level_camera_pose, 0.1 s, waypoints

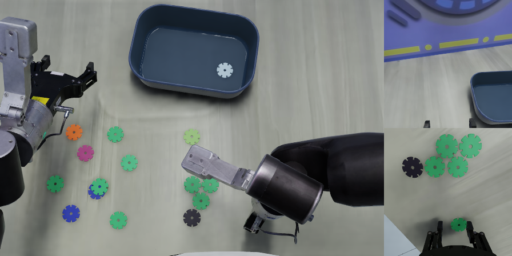R 114 823 84, 0 100 1, 50 0 87, 42. L -216 701 312, 13 57 81, 99 1 -17, 69. Camera 858, -1 96 28, 100 1 0
R529706271500600501550500587042 L446675328513557581599501483069

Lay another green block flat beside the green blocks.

R530706271500600500549499587043
